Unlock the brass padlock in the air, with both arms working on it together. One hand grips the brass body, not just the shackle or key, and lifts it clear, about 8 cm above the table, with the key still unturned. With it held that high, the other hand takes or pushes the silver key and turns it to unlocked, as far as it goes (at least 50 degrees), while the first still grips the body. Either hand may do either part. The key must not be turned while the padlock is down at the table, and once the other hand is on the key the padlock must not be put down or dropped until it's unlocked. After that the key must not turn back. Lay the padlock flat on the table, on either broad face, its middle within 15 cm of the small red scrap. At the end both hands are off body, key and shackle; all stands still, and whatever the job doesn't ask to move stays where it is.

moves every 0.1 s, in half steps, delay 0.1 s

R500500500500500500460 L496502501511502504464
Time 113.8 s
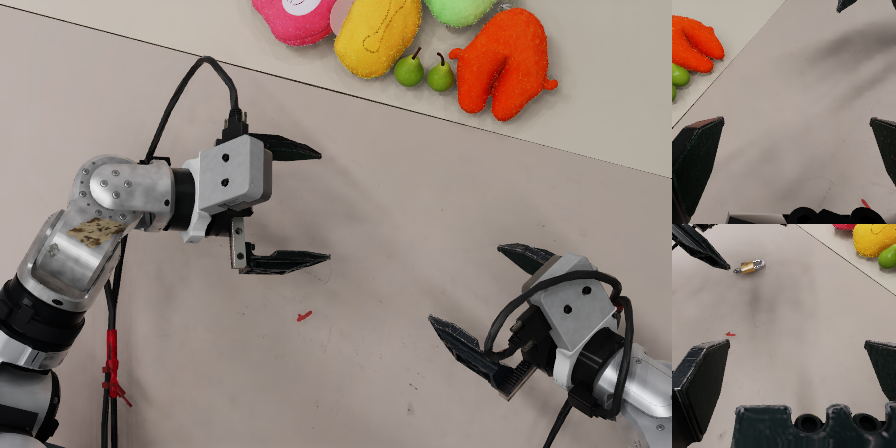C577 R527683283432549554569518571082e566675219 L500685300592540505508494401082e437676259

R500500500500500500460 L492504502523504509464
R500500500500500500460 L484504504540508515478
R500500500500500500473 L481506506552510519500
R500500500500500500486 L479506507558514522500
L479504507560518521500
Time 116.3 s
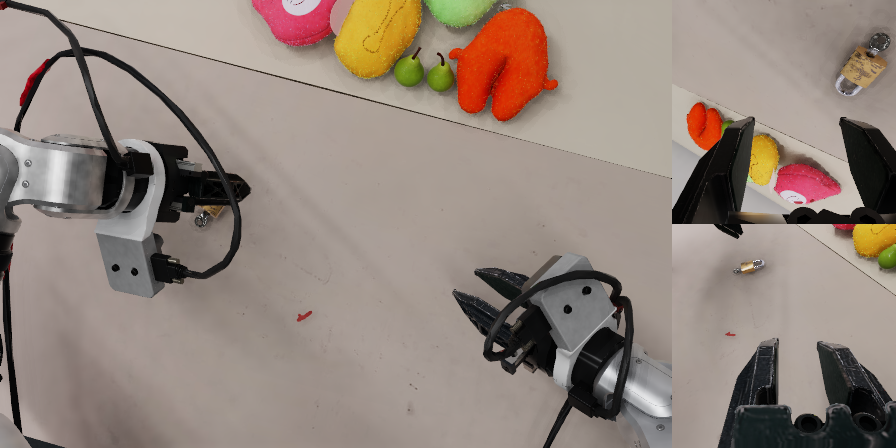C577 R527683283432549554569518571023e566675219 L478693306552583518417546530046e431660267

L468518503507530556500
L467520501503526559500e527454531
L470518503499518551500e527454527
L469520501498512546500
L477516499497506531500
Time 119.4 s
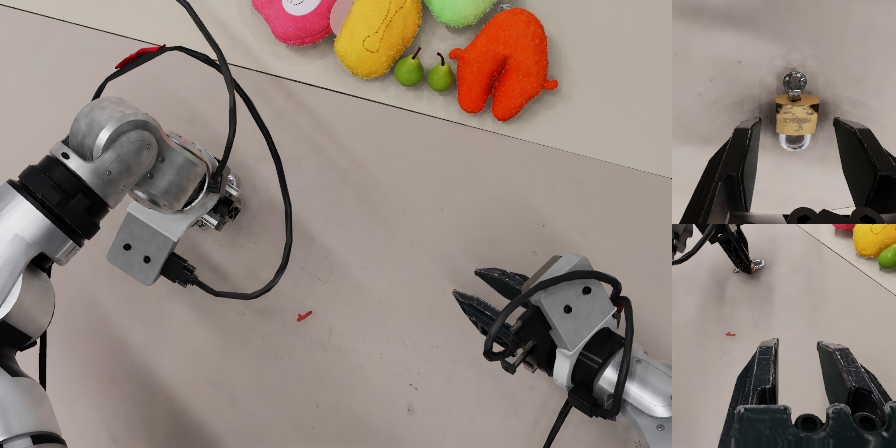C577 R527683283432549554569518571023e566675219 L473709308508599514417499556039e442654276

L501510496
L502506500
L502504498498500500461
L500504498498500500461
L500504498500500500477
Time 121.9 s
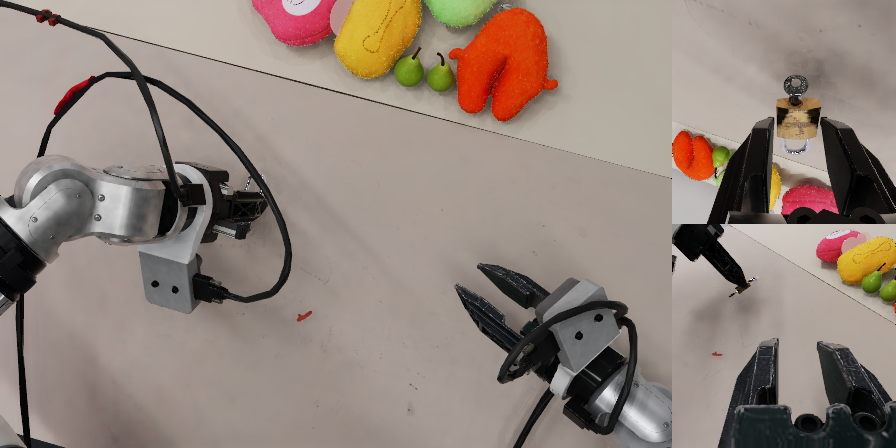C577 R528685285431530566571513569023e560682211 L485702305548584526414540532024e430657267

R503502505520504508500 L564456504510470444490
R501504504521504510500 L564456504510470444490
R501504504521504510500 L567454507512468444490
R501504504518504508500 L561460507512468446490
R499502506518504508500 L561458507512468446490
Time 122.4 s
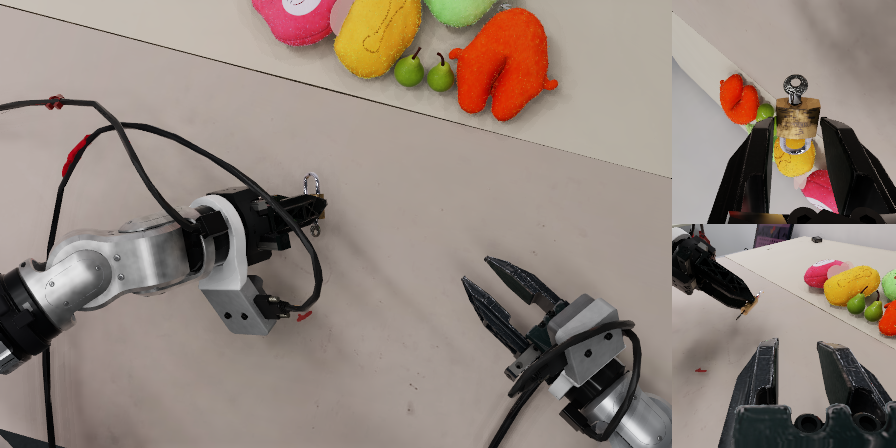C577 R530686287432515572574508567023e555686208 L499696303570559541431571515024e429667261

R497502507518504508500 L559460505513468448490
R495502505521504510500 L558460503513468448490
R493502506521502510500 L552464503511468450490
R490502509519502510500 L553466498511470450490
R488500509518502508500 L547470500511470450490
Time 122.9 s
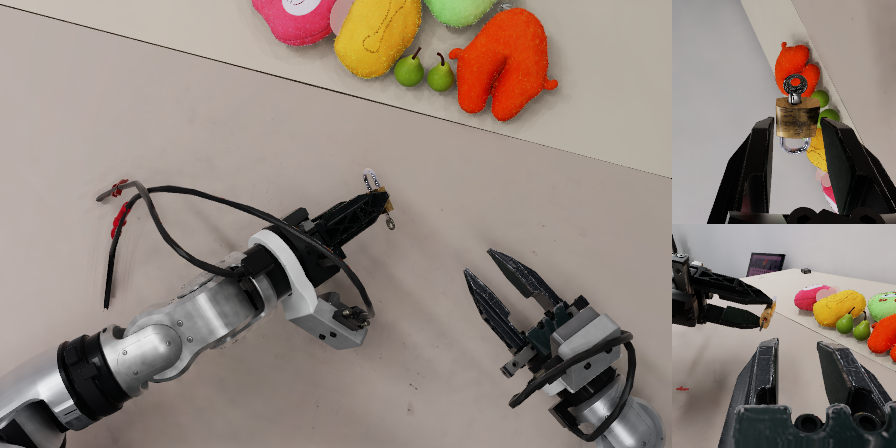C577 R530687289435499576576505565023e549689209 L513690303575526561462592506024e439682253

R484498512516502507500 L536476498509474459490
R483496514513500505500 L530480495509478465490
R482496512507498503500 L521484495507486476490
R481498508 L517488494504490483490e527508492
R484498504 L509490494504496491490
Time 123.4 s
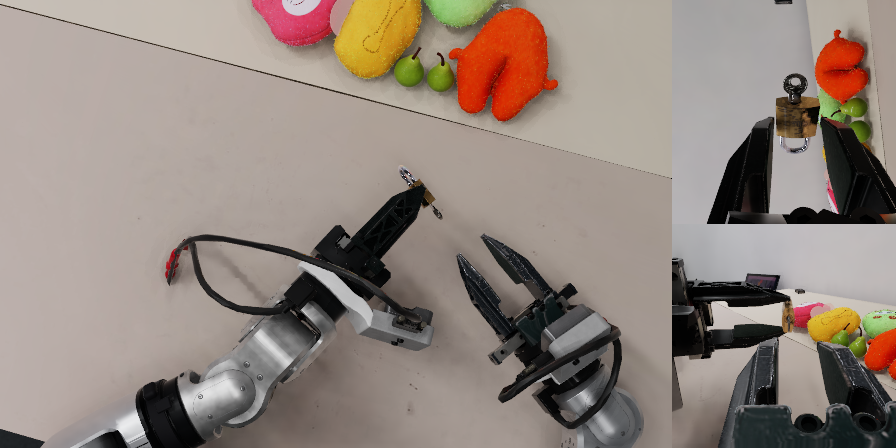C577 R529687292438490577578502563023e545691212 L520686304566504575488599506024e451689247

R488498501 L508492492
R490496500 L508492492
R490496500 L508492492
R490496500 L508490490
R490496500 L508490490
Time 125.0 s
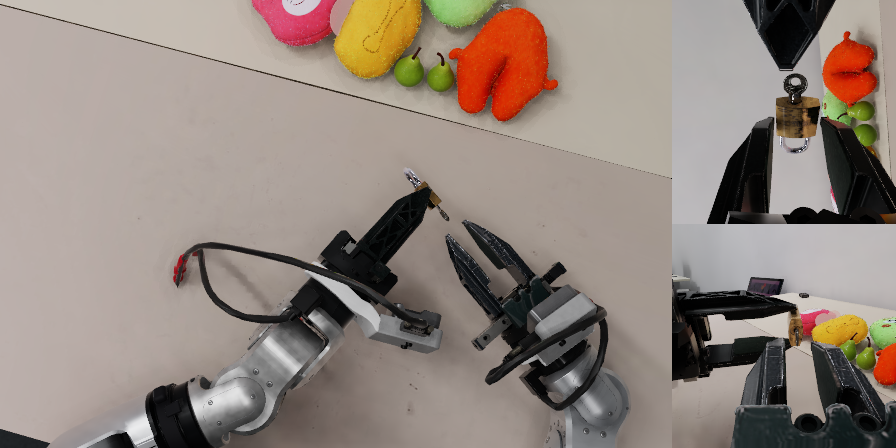C577 R526685296436488576577503564015e545692215 L521685303566501575491599507024e452689247

R491502514
R489502515497500503500
R492502510
R494504508
R494502510
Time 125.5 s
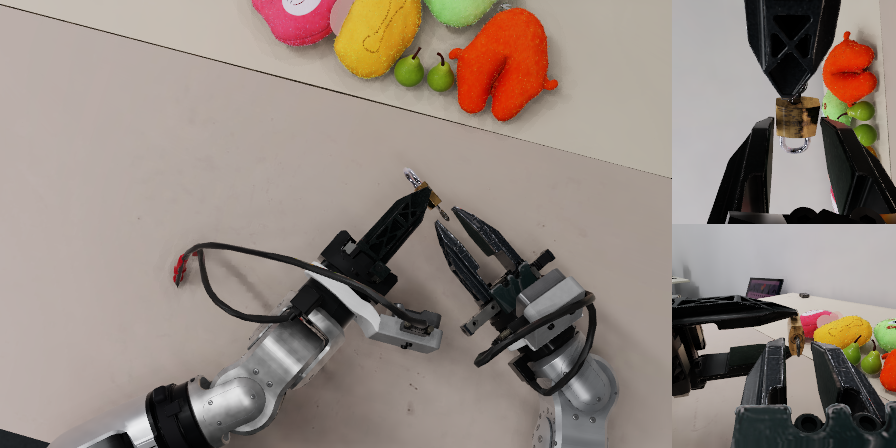C577 R524685298437489576577504564015e544692218 L521685303566501575491599507024e452689247

R495502507500500500485
R497502505498500498485
hold
hold
hold
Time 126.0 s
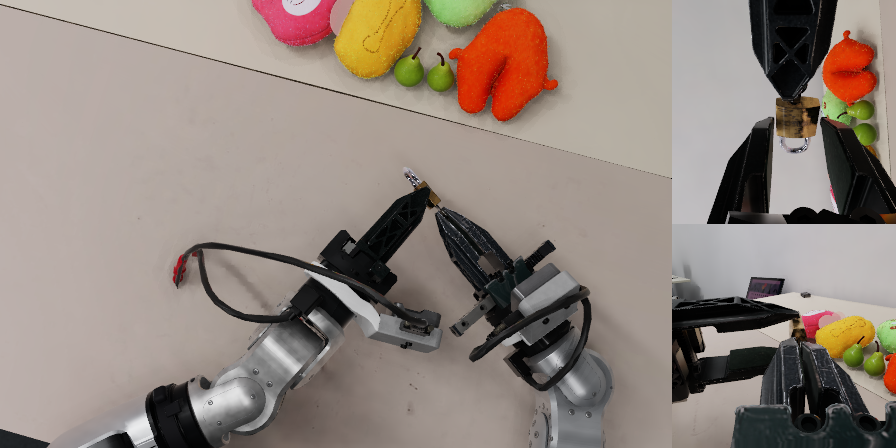C577 R523685299436489576576505564002e544692218 L521685303565501576491599507024e452689247

hold
R502502502482498520499
R502502502465494543499
R502502502447490565498
R502502500438488578499
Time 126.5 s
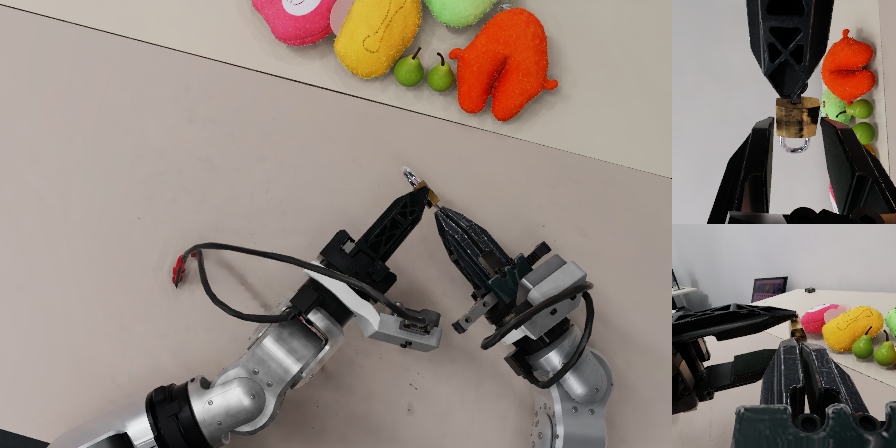C577 R523685299436490576573523564002e544692218 L521685303565501576490599507024e452689247

R502500500438488578499
R502500498441490575498
R500500498452492560499
R500498498461492552498
R500498498470494540498
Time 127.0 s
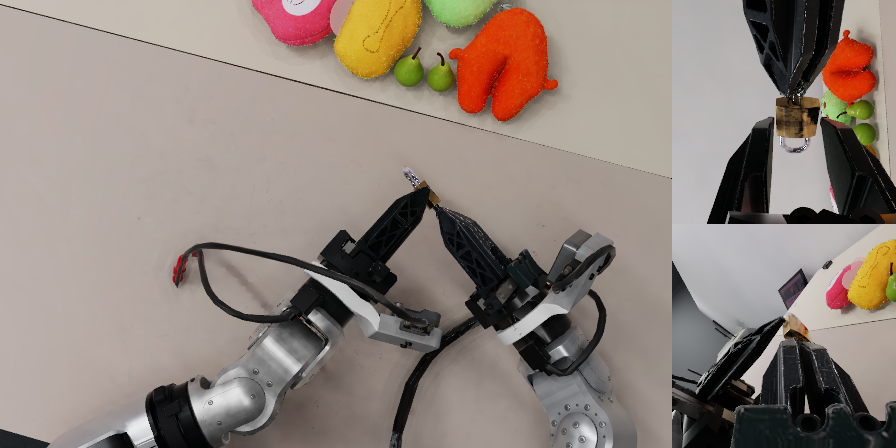C577 R523685299437489577543577546002e543692220 L521685303565501576491599507024e452689247

R500498498477494532498
R500498498481496525498
R500498498485496524498
R500498498484496522498
R500500500500500500498
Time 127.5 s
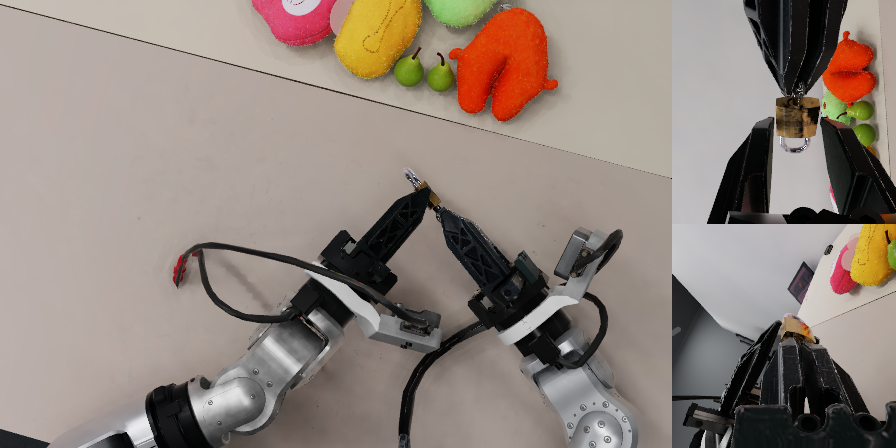C577 R523685299437490577526591533002e542692222 L521685303566501575491599507024e452689247

R500500500500500500498
hold
hold
hold
R500500500498500502514
R500500500498500502512
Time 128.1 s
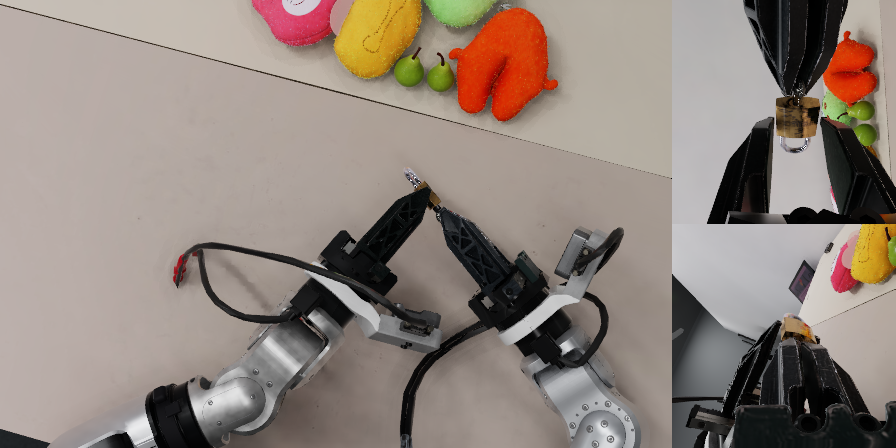C577 R523685299437491577526591532004e542692222 L521685303566501575491599507024e452689247

R500498500500500502508
R500492498
R500494498
R500496500
R509498488
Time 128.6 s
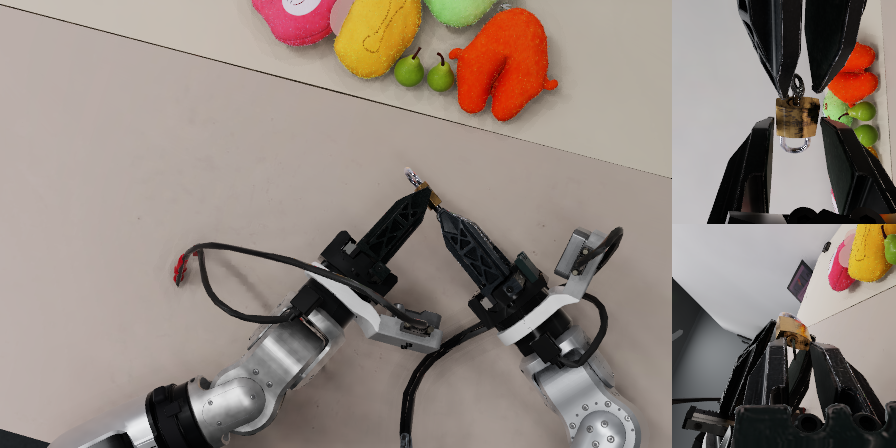C577 R523685299437491577526591532013e543692222 L521684303566500575491599508024e452689247

R519502475
R533504458500500500510 L496506501498504511490
R540504450500498500510 L492510502497510521490
R533502458502498500506 L488514501493520534490
R524498470 L484518502489524543490
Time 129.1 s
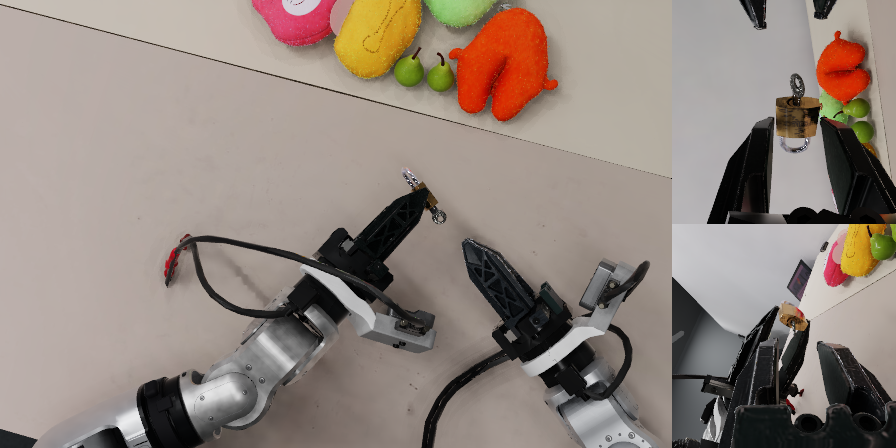C577 R529686292437491577525592531023e545691216 L521686303568507573482598507024e450688249

R514498482 L480520501488526548490
R511500487 L478520501488526548490
R506500492 L476522501488526548490
R505502495 L474520504488526548490
R503500497 L472520504486526548490
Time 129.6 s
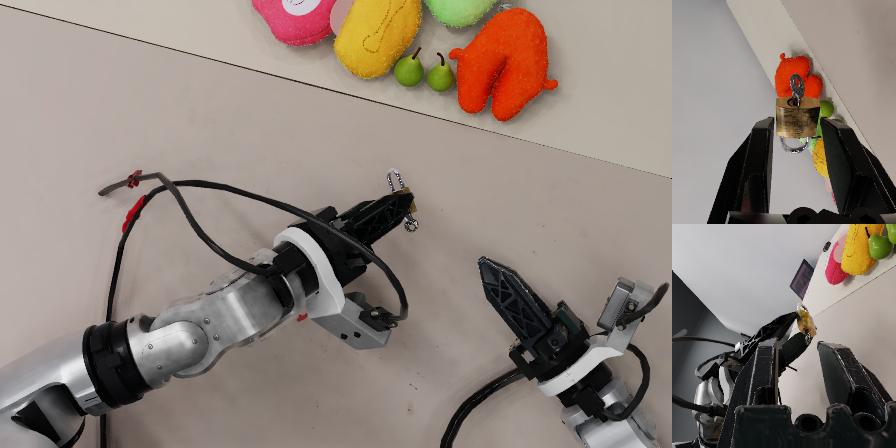C577 R531686289437490577524591533023e547691213 L516691303573538557449585509024e442679259

R503502497 L470522505487524550490
R503502497 L467524508487522550490
R504502499 L467524508487522550490
L464526506487524550490
L465526508487524552490
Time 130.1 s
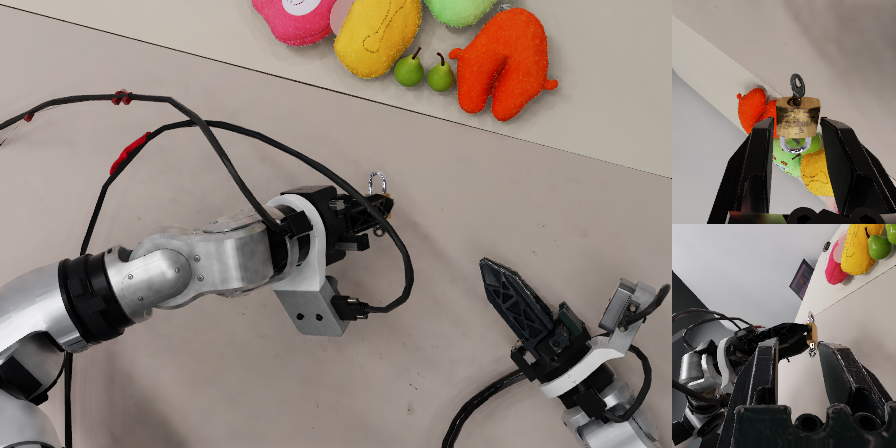C577 R531686289437490577525591533023e547691213 L511695303562568538423561518024e441668269

L465526508487522552490
L467524508487520550490
L468522505485522551490
L471520507487522550490
L471520509487520550490
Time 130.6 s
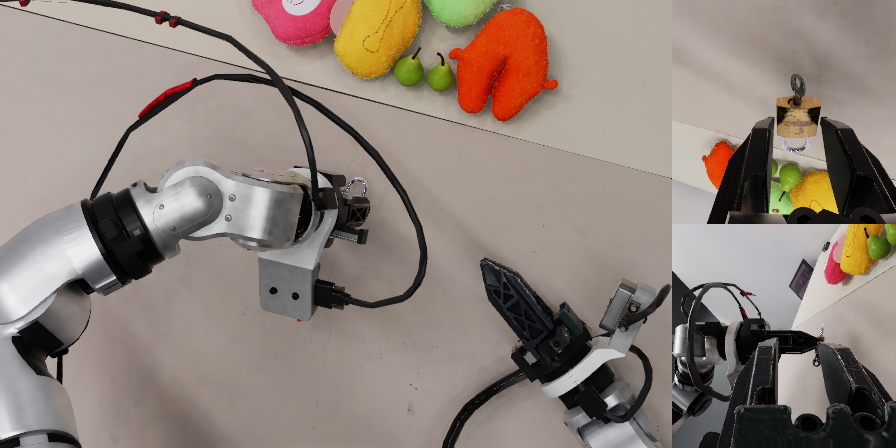C577 R531686289437490577525591532023e547691213 L506701303536591523410528533024e449658277

L471522509487520550490
L476518510489516541490
L477518507491510533490
L479518509494502520490
L486514511498498509490
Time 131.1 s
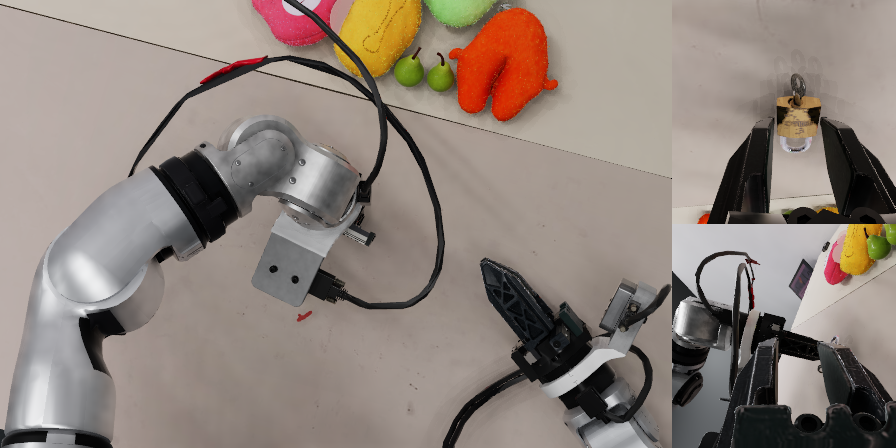C577 R531686289437490577525591532023e547691213 L502706303507599512412501547024e463653280

L491506514
L495498513
L498494509
L500492508
L500492508
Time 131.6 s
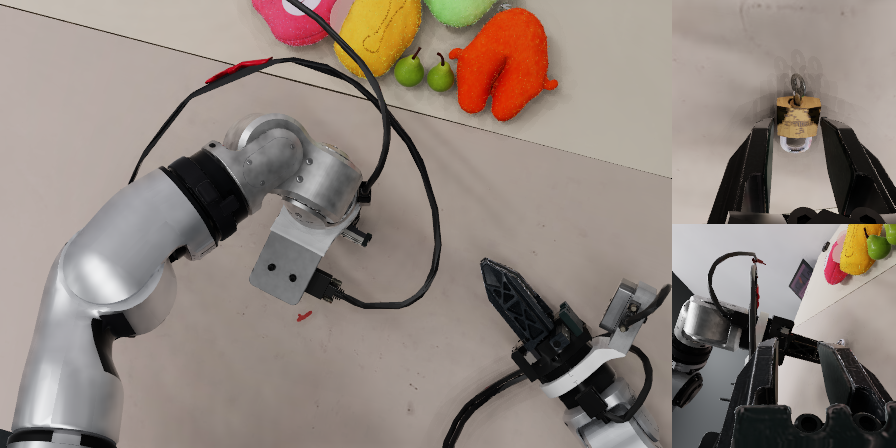C577 R531686289437490577525591532023e547691213 L501709303504599511412499548024e465653279

L500492508
L501492506
L501494504
hold
hold
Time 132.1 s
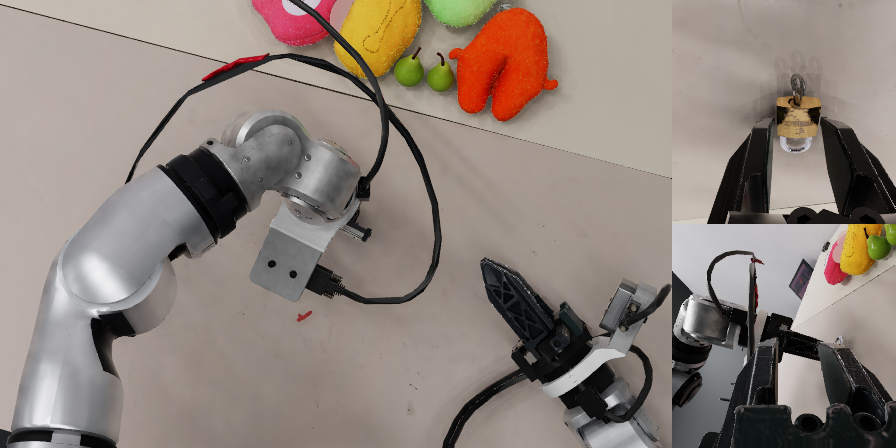C577 R531686289437490577525591532023e547691213 L501708304505599512411499546024e465653279

hold
hold
L500504500
L500510500
L500512500
L498514500
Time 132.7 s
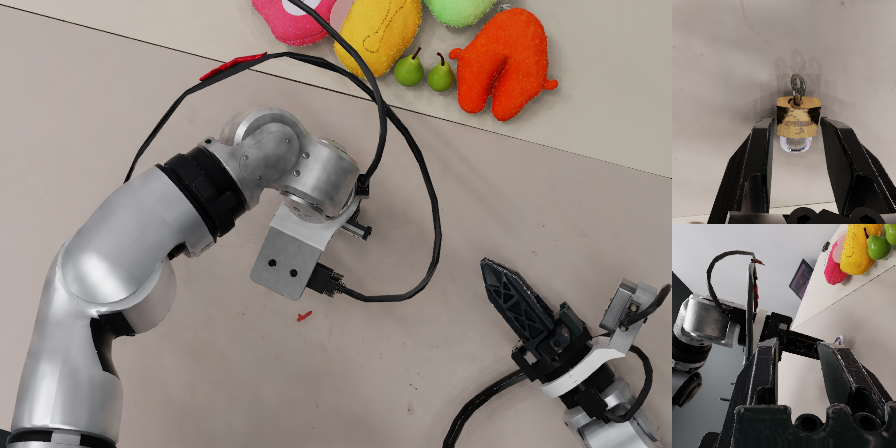C577 R531686289437490577525591532023e547691213 L501708304506599511411500546024e465653279

L498514498
L498516498
L497516497
L497516497
L497514497
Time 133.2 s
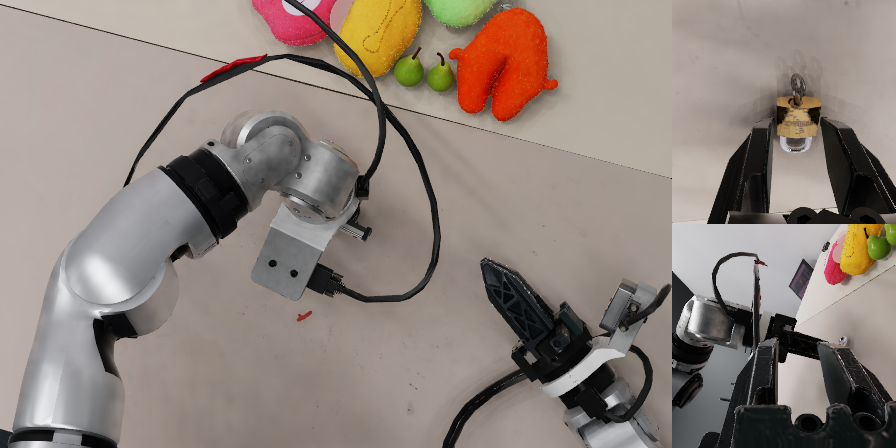C577 R531686289437490577525591532023e547691213 L501709304506599511411500546024e465653279

L497514497
L500500500500500500490
hold
hold
hold
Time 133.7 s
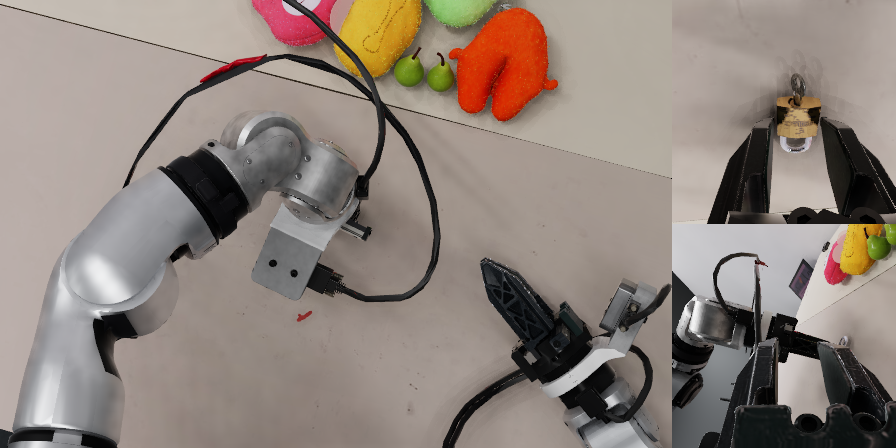C577 R531686289437490577525591532023e547691213 L501710305506599511411500546024e465653279

L500502500500500500517
L500502500500500500517
L500502500500500500514
hold
hold
hold
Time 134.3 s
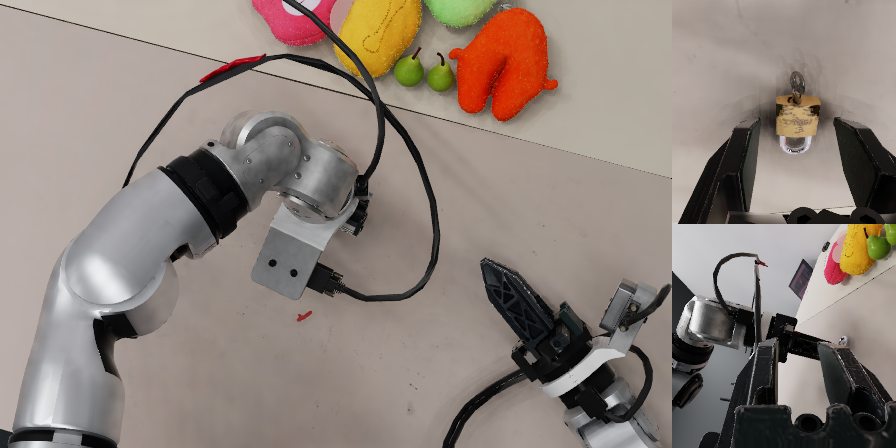C577 R531686289437490577525591532023e547691213 L501710305506599511411500545039e465653279

hold
L500480498
L499460496
L502430491
L502412491
L502436491
L504470491
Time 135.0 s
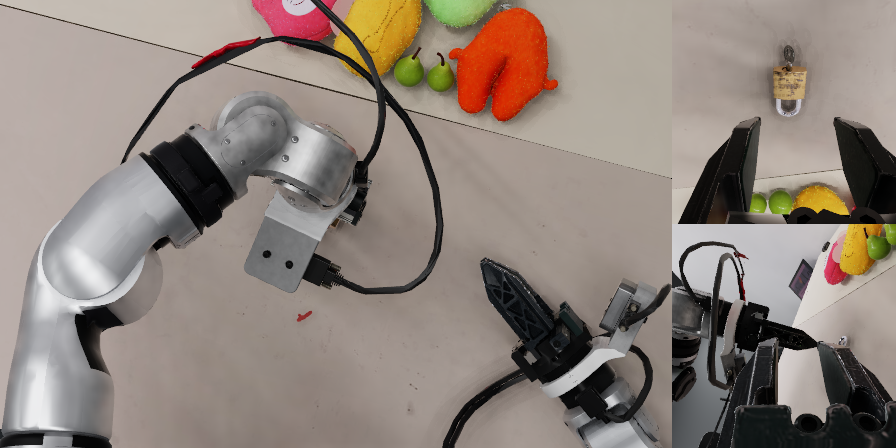C577 R531686289437490577525591532023e547691213 L501698305506599513411499545039e463649280

L503494493
L502496498
L502496500
hold
hold
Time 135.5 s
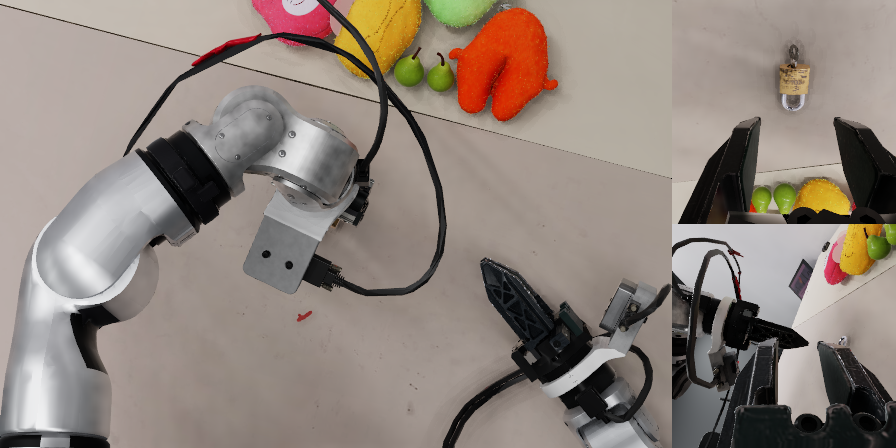C577 R531686289437490577525591532023e547691213 L501696304506599511411500546039e462648280

hold
hold
hold
hold
hold
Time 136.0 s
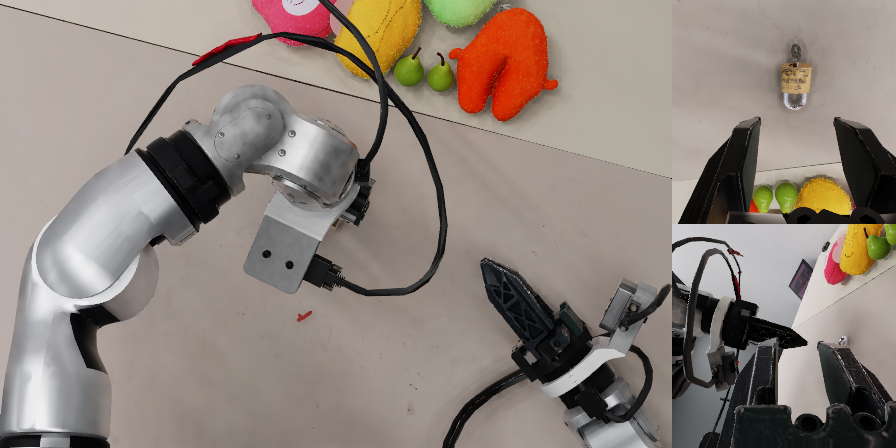C577 R531686289437490577525591532023e547691213 L501696304507599511411501546039e462647280

hold
hold
hold
hold
hold
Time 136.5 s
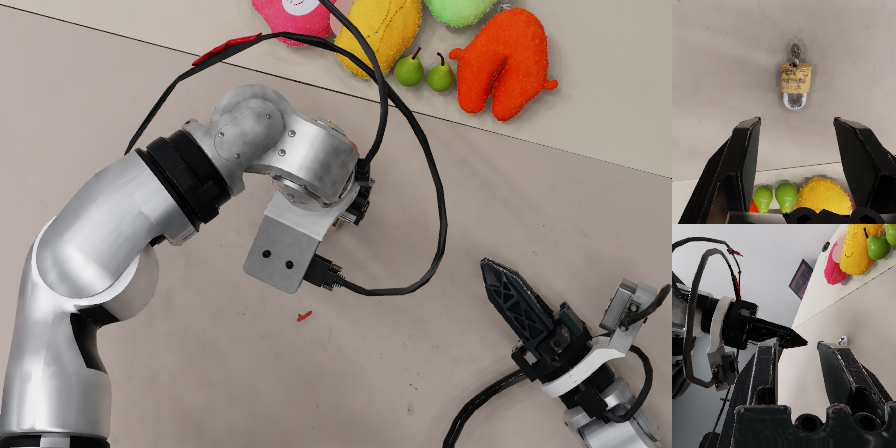C577 R531686289437490577525591532023e547691213 L501696304507599511411501546039e462647280

hold
hold
hold
hold
hold
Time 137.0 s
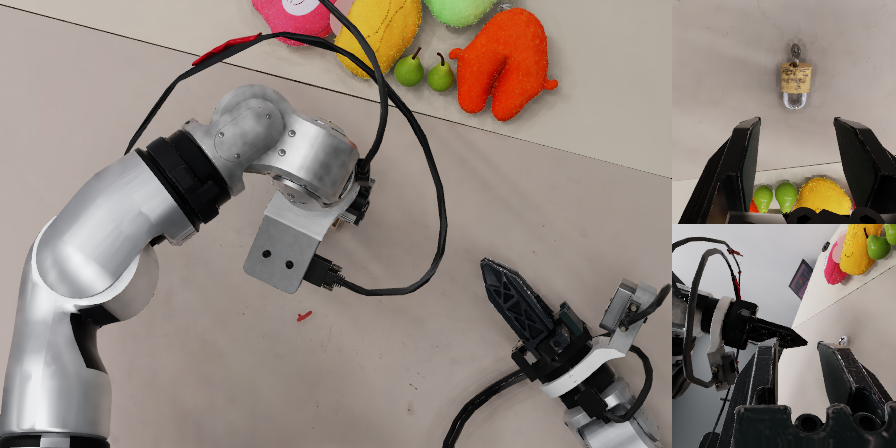C577 R531686289437490577525591532023e547691213 L501696304507599511411501546039e462647280

done
